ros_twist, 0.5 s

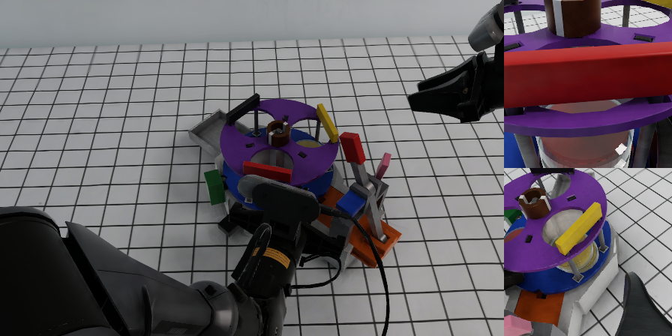R 451 -164 191, 38 76 -54, 82 -55 -19, 31. L 377 -11 83, 90 -34 -26, -36 -93 -3, 2. Camera 17 48 581, 64 1 -77, -1 -100 -2

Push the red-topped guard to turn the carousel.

right_twist: {linear: {x: 0.000, y: 0.000, z: 0.000}, angular: {x: 0.00, y: 0.00, z: 0.00}}
right_gripper: {position: 0.030}
left_twist: {linear: {x: -0.002, y: 0.005, z: -0.001}, angular: {x: -0.01, y: 0.00, z: -0.08}}
left_gripper: {position: 0.002}
